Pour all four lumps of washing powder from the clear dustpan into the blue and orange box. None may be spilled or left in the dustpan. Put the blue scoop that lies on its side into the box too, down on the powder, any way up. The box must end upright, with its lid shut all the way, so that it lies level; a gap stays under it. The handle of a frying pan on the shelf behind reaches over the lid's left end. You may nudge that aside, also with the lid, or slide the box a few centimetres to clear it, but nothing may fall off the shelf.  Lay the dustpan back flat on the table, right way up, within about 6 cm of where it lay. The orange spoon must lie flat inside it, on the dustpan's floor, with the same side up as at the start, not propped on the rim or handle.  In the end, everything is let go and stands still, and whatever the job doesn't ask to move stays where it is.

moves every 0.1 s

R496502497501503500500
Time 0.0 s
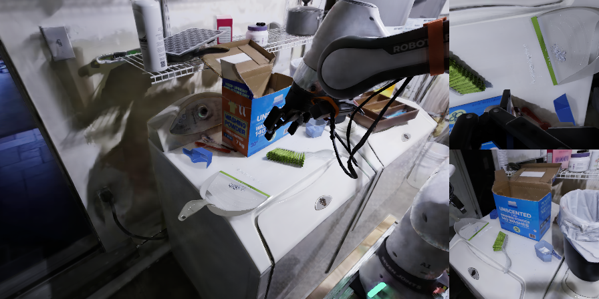C536 R540593393474595516416486447088e636509295

R491503494502506499500
R483506489504511499500
R476509486506515498500
R470512482508520498500
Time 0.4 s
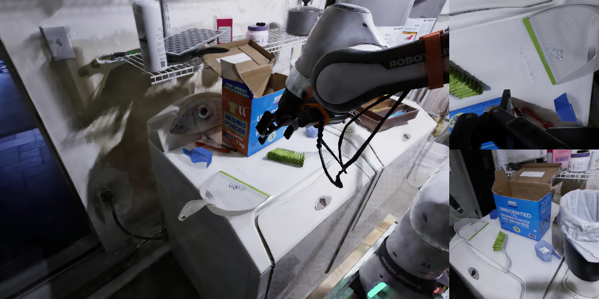C536 R536594390477595520413488453088e634509294

R467514481509523497500
R476511488507518498500
R475512489507519498500
R472511490507522498500
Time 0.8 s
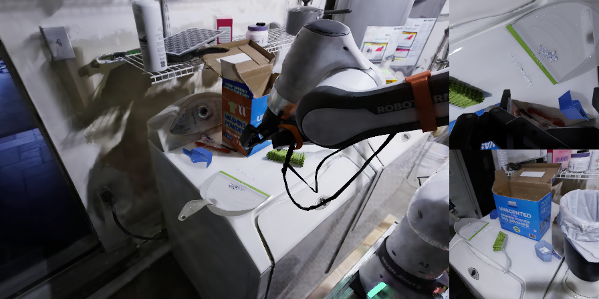C536 R528598383484594531405494470088e628510289

R475508494506518498500
R469507491507518497500
R465507488507520497500
R470505491505517498500
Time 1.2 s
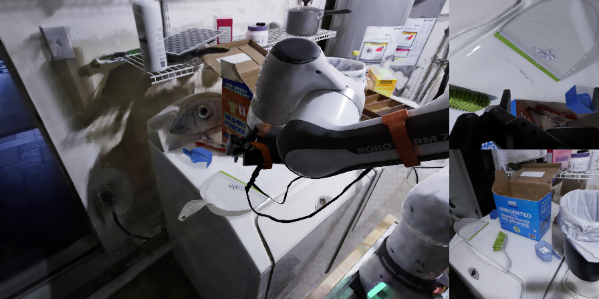C536 R520602377494591542400497490088e618510285

R468506487505519497500
R466506485506522496500
R472503489504517497500
R468503485505519497500
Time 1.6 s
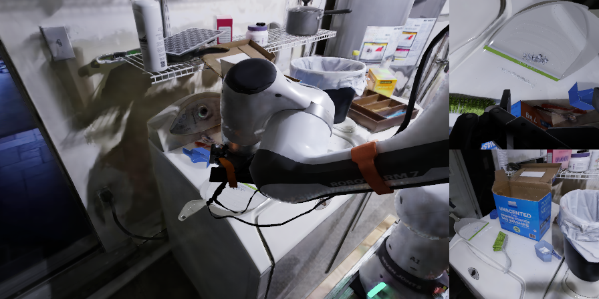C536 R512605372503588548400499508088e608511284

R466502483505521497500
R472501487504517497500
R467500484504519497500
R465500482505522497500
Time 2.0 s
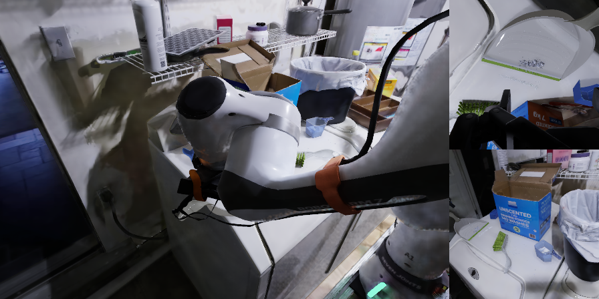C536 R504607367515584552404501526088e597512283

R471499486504517497500
R470498485504517497500
R473496486504517497500
R473496486505517498500
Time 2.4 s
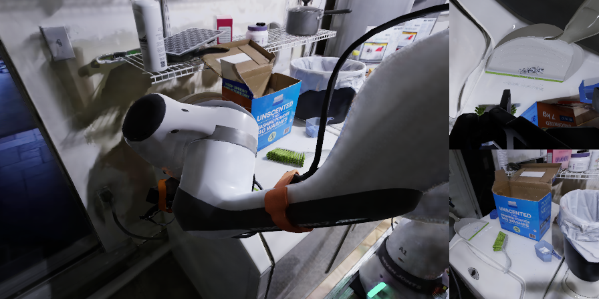C536 R497608363524582552408501540088e586515284

R479495490504512498500
R482496491504511498500
R485497490503511498500
R485498489503511499500
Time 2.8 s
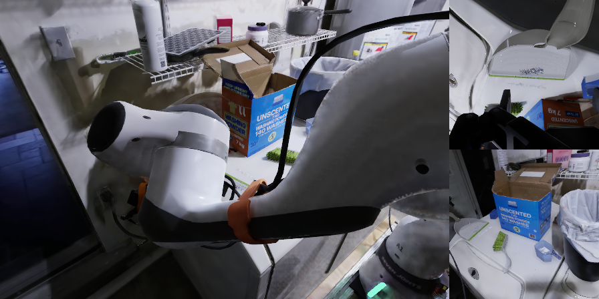C536 R491608360532579552414501551088e578519283

R486499491503510499500
R487499492503509499500
R488499492502508498500
R488499492502508499500
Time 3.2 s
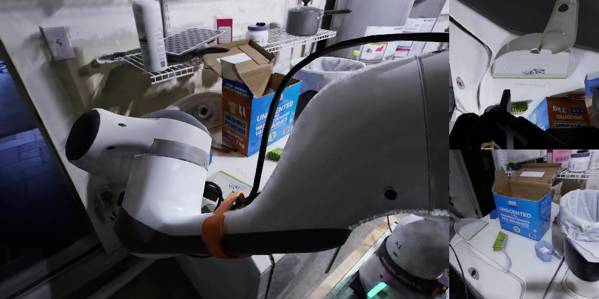C536 R489608358535578552417500556088e574523282

R488499492502507499500
R490499493501506499500
R493499494500505499500
R495499495500504499500
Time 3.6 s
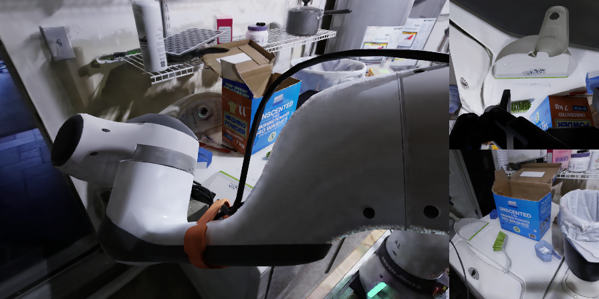C536 R487608357538576552420500559088e570526281

R496499496499503500500
R497499496
R497500496
R497500497
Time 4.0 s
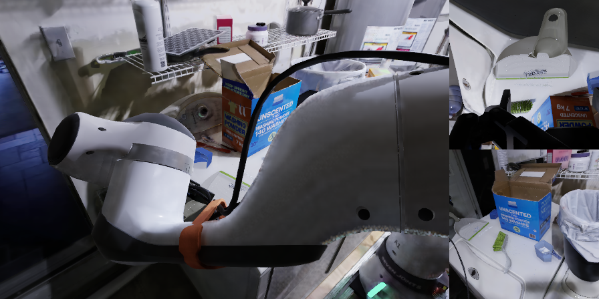C536 R486608357539577551420500561088e570526281

R498500498
hold
hold
hold
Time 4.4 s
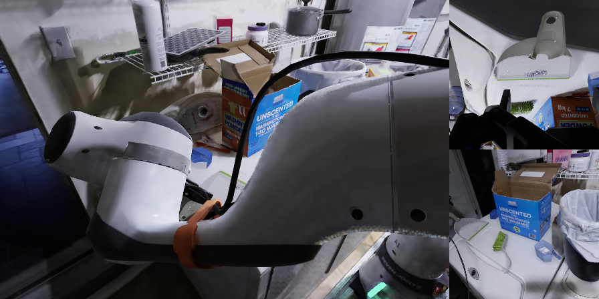C536 R486608356539577551421500561088e569527282

hold
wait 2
R500505500500500500477
R500511500500500500477
R500521500500500500479
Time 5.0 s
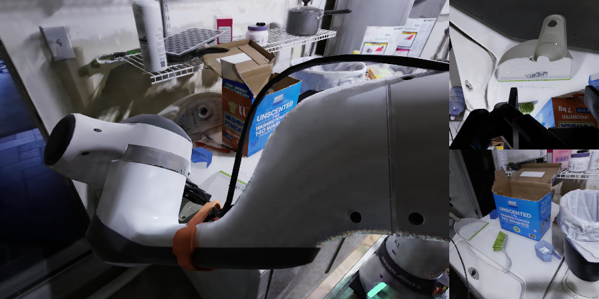C536 R486609356540577550421500562075e569527281

R500529502501500500490
R500537503
R500542505
R500540506
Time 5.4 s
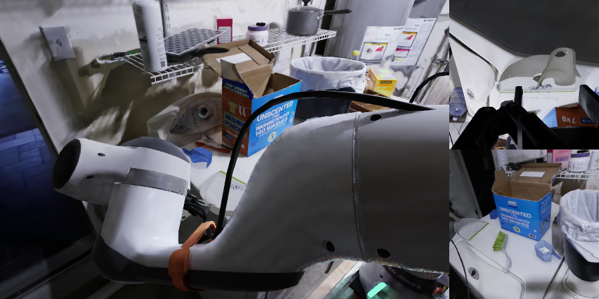C536 R486619355541576550422502562065e566531280

R500534506
R500522506
R499512505
R499501504
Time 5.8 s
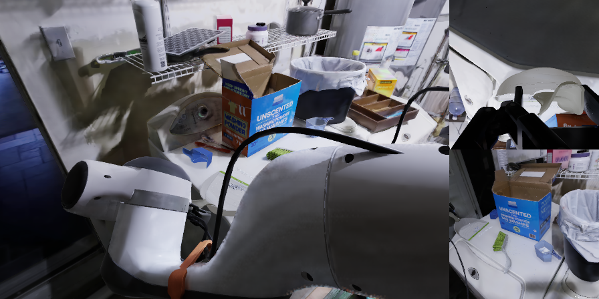C536 R486626355542575551422501562065e563535278

R499494503
R499494503499498502460
R499494503499498502460
R499495502499498502460
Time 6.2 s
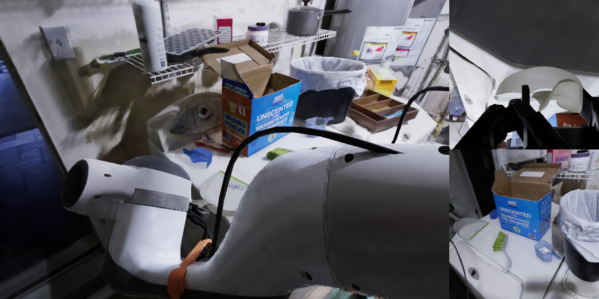C536 R486625356542575551422501563046e563535278

R499496502499498502460
R499496501499498502460
R500496501499498502466
R501497500499498501467
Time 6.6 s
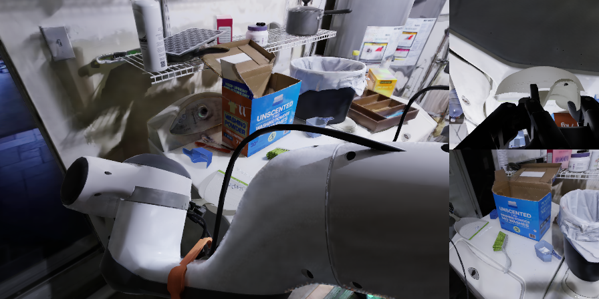C536 R485624356540576551422499562034e564535278

R503499500499499500467
R504500500
R503500501
R502500501
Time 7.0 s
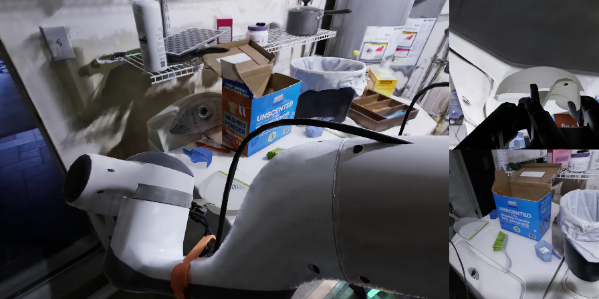C536 R486624356540576551421500562034e565534278

hold
R499497500
R498495498
R497488497
R495481496
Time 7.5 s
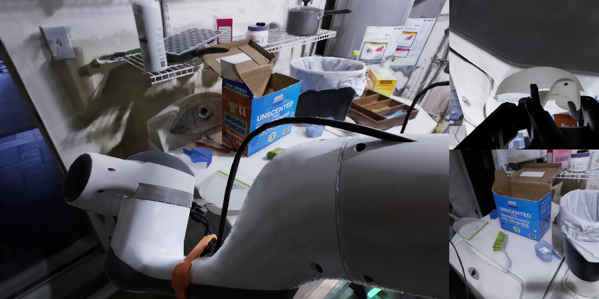C536 R486624356539577551421500561034e565533278

R494468494
R494457493
R495463493
R496474494
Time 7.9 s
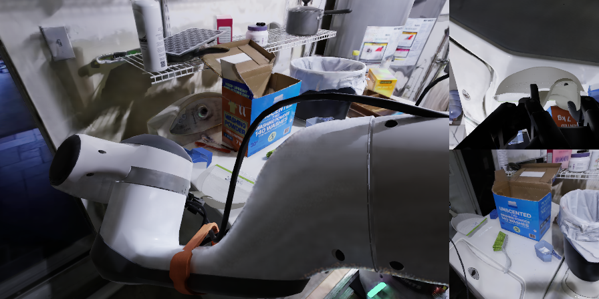C536 R484615354538577551421499561034e567531278

R498486496
R500492498
R500494499502500498490
R500494499502500498490
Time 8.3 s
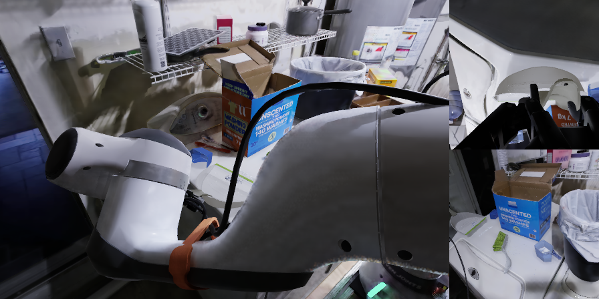C536 R484613354538578550421500561034e568530279

R499494499
R498496499
R498497500
hold
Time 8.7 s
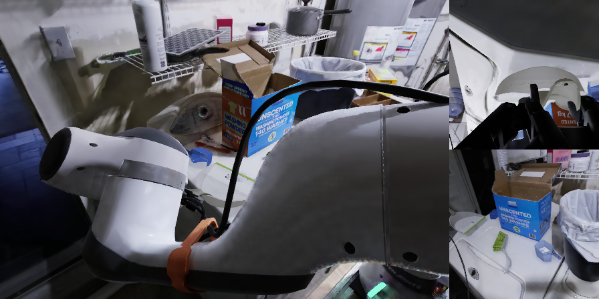C536 R484612353539577551421500561034e568530279

R499500502
R499501502
R499501502
R499501502
R499501502
hold
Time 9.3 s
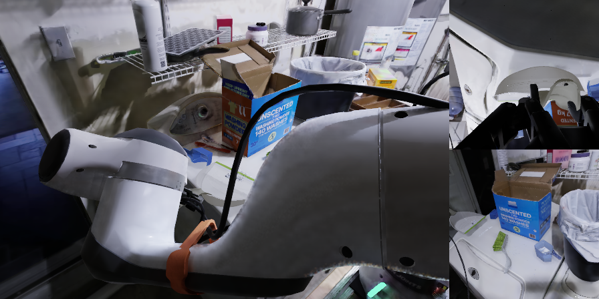C536 R484612354539576551421500561034e567531279

hold
hold
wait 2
R508498502499501499490
R516495505
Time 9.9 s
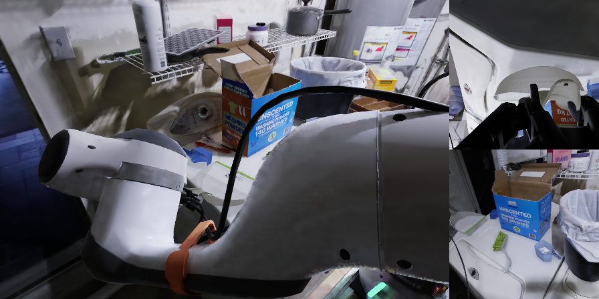C536 R484612354539576552421500561034e567531279

R529490510500501498490
R540487513501501498490
R541489511
R545489509500499498490
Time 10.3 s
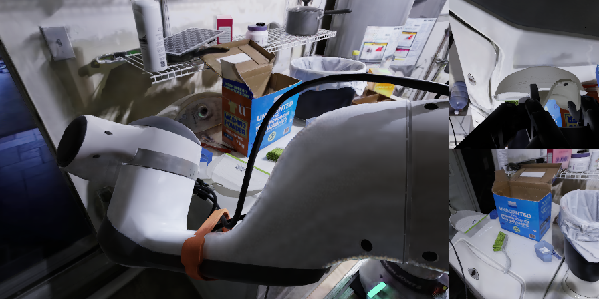C536 R492607359542574552423499563034e571529277

R547489509500499498490
R550489511
R541494509498498499490
R541495509498497499490
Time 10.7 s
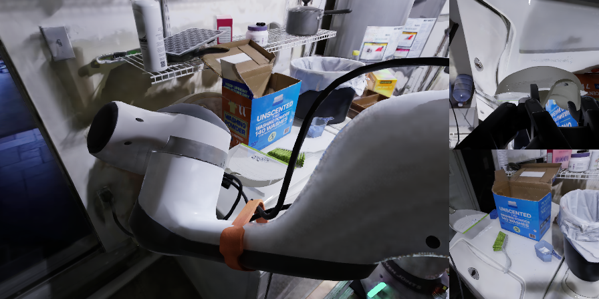C536 R503601361544572554423499564034e579527274

R542495510498497499490
R545492512498497499490
R538496510497497500490
R538495511497496500490
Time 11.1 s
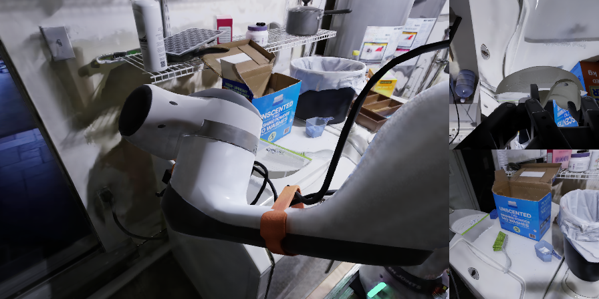C536 R515596364546571554424500565034e588524271

R539493512498494500490
R542490514498493500490
R535493512499494500490
R542485515500491500490
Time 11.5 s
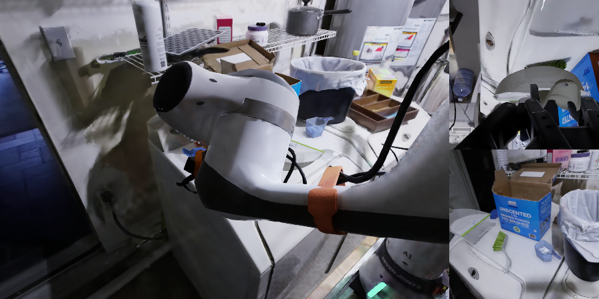C536 R524591367544572553422502563034e597522271

R549476520501488500490
R557465524501483500490
R560459526501480500490
R560457526501478501490
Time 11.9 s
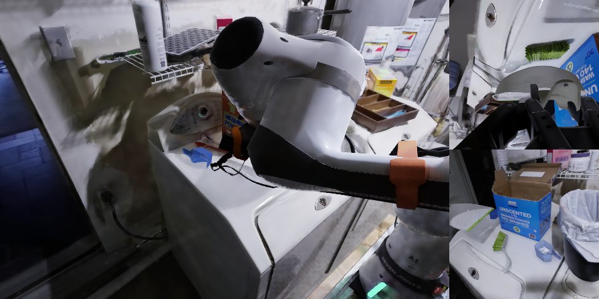C536 R540577373537573558414502552034e615524267

R559457527501477501490
R555458531501476501490
R552459534501476500490
R545461540500476500490
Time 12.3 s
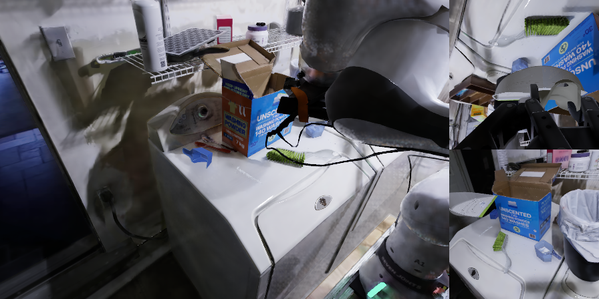C536 R555562381525573563406501535034e632531264

R539463545499476500490
R531469550497475500490
R524475553495474499490
R515485552493474499490
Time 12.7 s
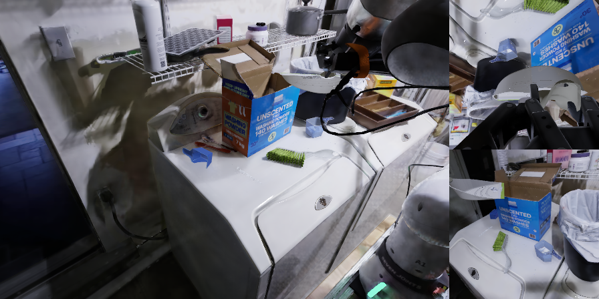C536 R570546395508575566401500511034e641533267

R507491550492475498490
R498496543492479498490
R493497545491478497490
R491497548490477496490
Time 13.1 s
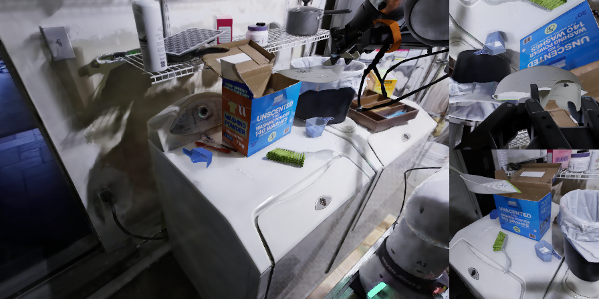C536 R575542407495580560400501490034e645527274

R489498542492480497490
R488497545491479496490
R486496548491477495490
R485498539493481496490
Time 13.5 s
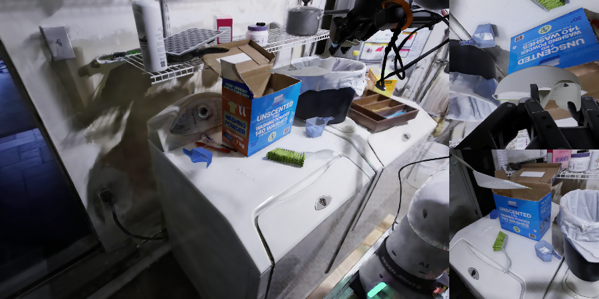C536 R576539416487584553404502474034e647520284

R484498542491480495490
R483497543490478494490
R479496544488477492490
R474494546486477490490
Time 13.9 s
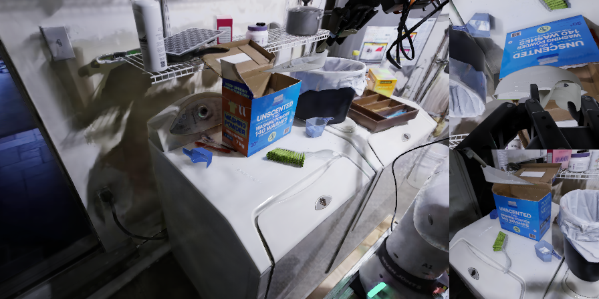C536 R577535428482588543412504453034e645511299

R464494544486481485490
R456494543486485481490
R446497540487489478490
R441499538487492476490
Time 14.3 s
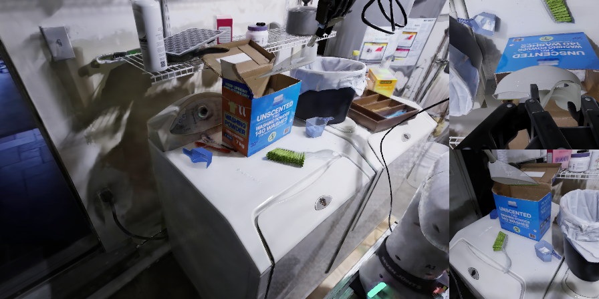C536 R572532437490594532419511442034e635503315

R450502530490495481490
R449506528491497480490
R450509526492499479490
R457508522493499482490
